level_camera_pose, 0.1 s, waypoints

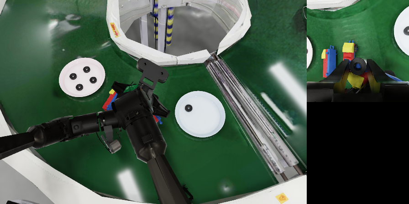R -35 581 290, 4 85 52, 87 23 -44, 27. L -31 619 255, 95 15 27, 19 -97 -13, 31. Camera 748, -1 90 43, 100 1 0
R491645323504585552587523456027 L492655314595515527519403487031

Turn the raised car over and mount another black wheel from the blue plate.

R491649323504586551588521457000 L492655314595515527519403486000
